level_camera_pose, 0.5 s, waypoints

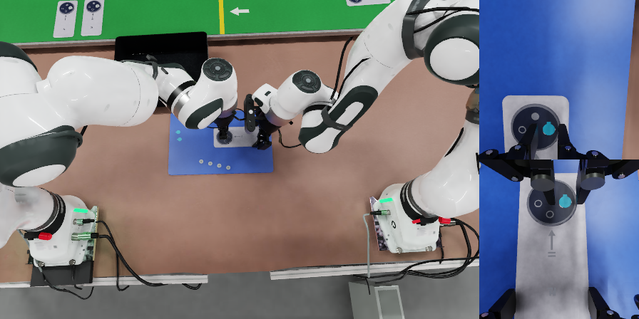R 54 1020 415, -33 94 -2, -5 0 100, 74. L -51 997 427, -1 100 0, -4 0 100, 23. Camera 1029, 0 95 31, 100 0 0
R513755354467594498495500600074 L487749357499600500496500600023

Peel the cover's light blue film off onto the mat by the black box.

R513755354467594498495500600060 L487752357500600500496500600023
